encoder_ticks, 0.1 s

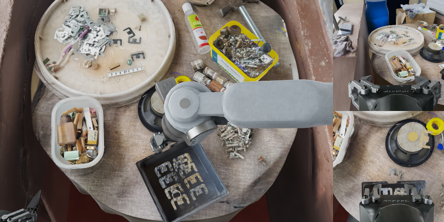R joints 11 65 -74 101 148 -27 63, 397 1 81, 9 12 -99, 32 -94 -8, 56. L joints 128 -71 -74 -136 -27 30 32, 304 335 195, 79 -23 -57, -29 -96 -1, 102. Camera 98 35 1024, 38 -4 -92, -10 -99 0
2169,2785,1204,3202,3730,1742,2770,56,3506,1238,1209,499,1738,2391,2410,102

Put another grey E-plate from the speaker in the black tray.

2178,2860,1216,3046,3881,1728,2836,57,3506,1238,1209,499,1738,2391,2410,102
